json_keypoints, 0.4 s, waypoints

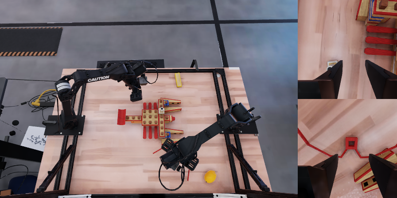R -189 -132 91, 0 0 -100, 61 80 0, 48. L 168 64 122, 4 -33 -94, -99 -10 -1, 36. Camera -301 15 1024, 42 0 -91, -1 -100 0
{"right": {"points": [-188.3, -131.8, 211.2, -209.4, -158.6, 91.3, -168.4, -104.8, 91.2]}, "left": {"points": [163.6, 104.2, 235.3, 140.3, 61.2, 122.2, 196.4, 66.8, 122.5]}}

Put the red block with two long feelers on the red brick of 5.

{"right": {"points": [-188.4, -131.7, 211.2, -209.4, -158.8, 91.3, -168.5, -104.9, 91.1]}, "left": {"points": [211.6, 151.1, 210.3, 190.7, 106.7, 97.2, 246.8, 115.6, 97.6]}}
